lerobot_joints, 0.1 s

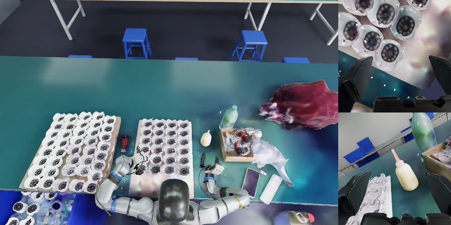R joints -44 -68 89 -27 53 -66 -72, 306 -192 152, 99 -12 5, -8 -88 -46, 81. L joints -85 103 -69 -22 -50 51 -60, 244 204 131, 21 -37 -91, -89 -46 -2, 81. Camera -121 16 1184, 57 3 -82, 4 -100 -1
{"right_j1.pos": -44.1, "right_j2.pos": -68.1, "right_j3.pos": 88.8, "right_j4.pos": -27.4, "right_j5.pos": 52.7, "right_j6.pos": -66.2, "right_j7.pos": -72.0, "right_grip.pos": 99, "left_j1.pos": -84.6, "left_j2.pos": 103.0, "left_j3.pos": -68.5, "left_j4.pos": -22.1, "left_j5.pos": -50.1, "left_j6.pos": 50.7, "left_j7.pos": -59.6, "left_grip.pos": 98}

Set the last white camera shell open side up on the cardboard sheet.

{"right_j1.pos": -44.1, "right_j2.pos": -68.1, "right_j3.pos": 88.8, "right_j4.pos": -27.4, "right_j5.pos": 52.7, "right_j6.pos": -66.2, "right_j7.pos": -72.0, "right_grip.pos": 100, "left_j1.pos": -82.7, "left_j2.pos": 107.4, "left_j3.pos": -70.5, "left_j4.pos": -9.8, "left_j5.pos": -44.8, "left_j6.pos": 41.4, "left_j7.pos": -67.6, "left_grip.pos": 100}
